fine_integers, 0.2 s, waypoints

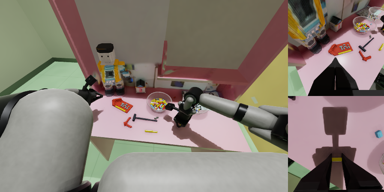R 403 -147 13, 1 2 -100, 74 -67 -1, 26. L 515 311 136, 53 -58 -61, -74 -67 -1, 0. Base. Camera 65 59 594, 70 1 -71, 0 -100 -1
40277,-14661,1287,-28585,-12647,-350,2563,51454,31063,13622,23234,-10365,11391,0,0,0,0

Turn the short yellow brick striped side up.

40472,-14687,1441,-28612,-12662,-406,0,51456,31060,13603,23237,-10367,11389,0,0,0,5
